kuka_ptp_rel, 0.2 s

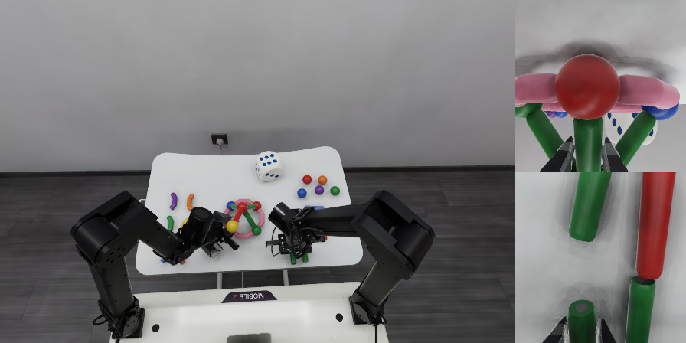R joints 44 96 37 -25 5 42, 191 -141 30, 11 1 -99, 1 -100 -1, 17. L joints -41 107 25 46 4 -174, 279 37 56, 53 -59 -61, 75 67 1, 17. Camera -101 -23 925, 54 -2 -84, -5 -100 -1

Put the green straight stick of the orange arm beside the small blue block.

R: PTP_REL {A1 -0.23, A2 1.76, A3 -0.42, A4 2.20, A5 -0.39, A6 -0.54}
R: GRIP(0.0)
L: GRIP(0.0)
